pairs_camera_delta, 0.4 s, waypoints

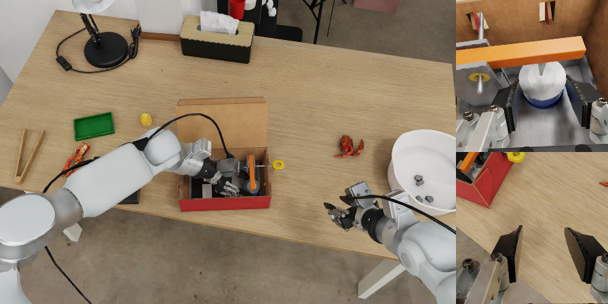R 251 118 958, -28 -13 95, 91 -36 21, 43. L 59 97 1117, 72 36 59, -4 87 -48, 42. Camera 1049, 0 -48 -88

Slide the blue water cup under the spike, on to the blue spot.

R: position x=+0 y=+0 z=+0 rotation rx=+0.0 ry=+0.0 rz=+0.0 grip=+1 | L: position x=+0 y=+2 z=+2 rotation rx=-0.2 ry=-0.2 rz=-0.2 grip=+15
